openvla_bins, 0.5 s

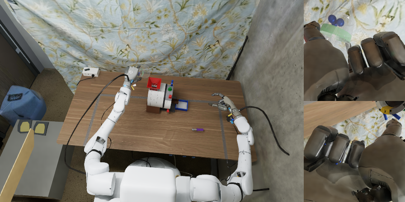R 425 -2 1301, -80 -3 60, -40 77 -49, 68, tips -46 -135 236, -42 -217 236, -9 -152 134, 12 -153 130, 32 -157 124. L -97 -208 1361, 9 -15 98, -9 -99 -14, 71, tips -62 130 229, -64 216 229, -23 155 127, -2 156 126, 18 164 119. Camera 1329, 1 -54 -84

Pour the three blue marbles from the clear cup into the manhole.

128 128 128 128 128 128 189 128 128 128 128 128 128 128 128 128 128 128 128 128 128 128 128 128 128 129 128 128 187 128 128 128 128 128 128 128 128 128 128 128 128 128 128 128
